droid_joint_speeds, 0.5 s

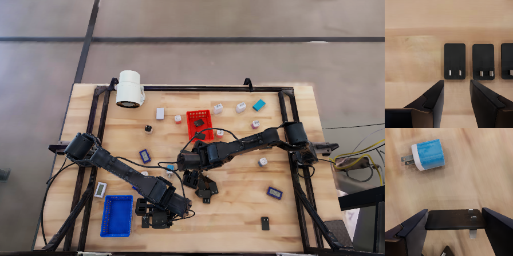R joints 9 122 89 -36 10 24, -39 22 57, 13 39 -91, 95 -31 0, 50. L joints -27 117 88 -54 14 62, -225 116 69, -26 0 -96, 1 100 0, 23. Camera -302 15 1041, 41 -1 -91, 0 -100 1

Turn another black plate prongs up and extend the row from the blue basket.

[0.00, 0.00, 0.05, -0.05, 0.00, 0.00, 0.46, 0.00, 0.00, 0.00, 0.00, 0.00, 0.00, 0.72]
